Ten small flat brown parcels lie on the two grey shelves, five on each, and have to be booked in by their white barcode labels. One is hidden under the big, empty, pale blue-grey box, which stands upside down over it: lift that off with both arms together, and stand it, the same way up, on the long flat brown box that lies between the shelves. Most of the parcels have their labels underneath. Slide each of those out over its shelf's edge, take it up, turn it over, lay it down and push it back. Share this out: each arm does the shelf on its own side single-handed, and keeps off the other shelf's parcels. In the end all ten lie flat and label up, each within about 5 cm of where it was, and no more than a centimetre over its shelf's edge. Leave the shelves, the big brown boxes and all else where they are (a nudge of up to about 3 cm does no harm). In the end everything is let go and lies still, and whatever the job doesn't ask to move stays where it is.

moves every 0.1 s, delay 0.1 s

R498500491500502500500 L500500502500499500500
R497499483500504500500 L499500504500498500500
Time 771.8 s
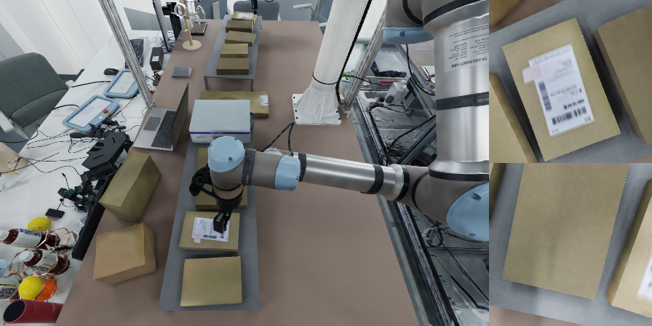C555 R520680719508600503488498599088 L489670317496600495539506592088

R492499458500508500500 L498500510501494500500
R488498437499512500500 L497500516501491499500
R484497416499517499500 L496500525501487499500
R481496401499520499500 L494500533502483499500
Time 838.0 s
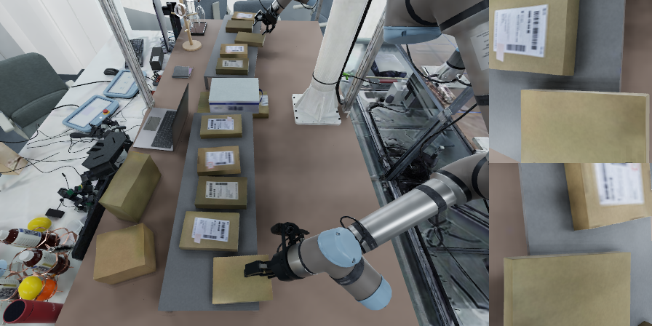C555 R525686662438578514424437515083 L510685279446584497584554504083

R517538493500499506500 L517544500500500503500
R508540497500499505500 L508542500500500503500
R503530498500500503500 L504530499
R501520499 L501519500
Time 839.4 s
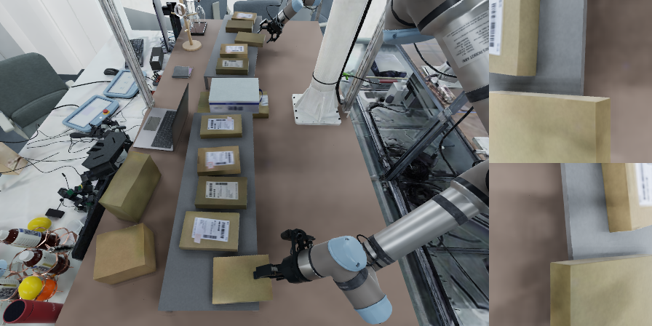C555 R530697660433573513428432515087 L516699279443582497582558504088

R489513502503500513500 L488513499499500513500
R482518503504500517500 L481516499499500517500
R479518503504500517500 L477515499499500517500
R479517503503500515500 L476513500500500516500
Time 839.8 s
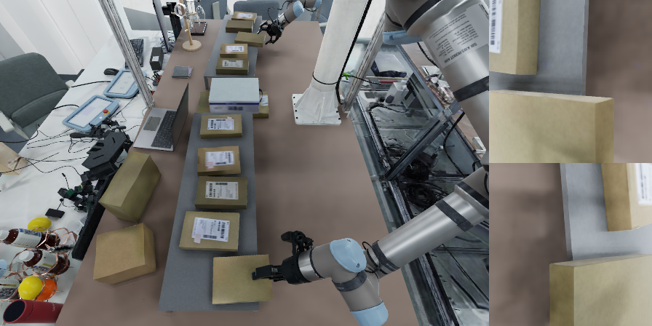C555 R528700660427567515435425514087 L514702278436576496576564504088

R484512502502500511500 L482508501500500512500
R490508502501500507500 L488505501500500508500
R497500501501500504460 L496495501500500504460
R504493500500500502460 L501487501500500502460
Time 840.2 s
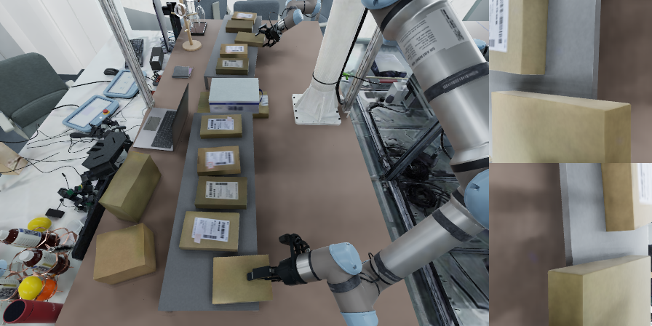C555 R524703661421559516443419512087 L509704278428569496569572503088

R504478499500500501460 L502470501500500501460
R504464499 L503456499
R498450501500500500460 L498444498500500500460
R494440501500500500460 L493436498500500500460
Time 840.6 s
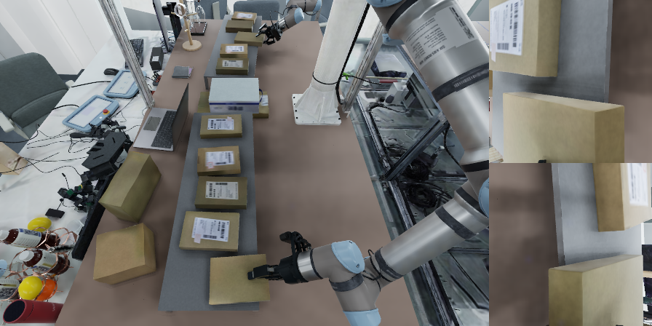C555 R525699661420558516444418512053 L509699279427568496568573504059

R486433503500500500460 L484431498500500500460
R480429504500500500460 L477428498500500500460
R481430504498501501461 L479430498502499500460
R485432503497502501464 L481432499503498501460
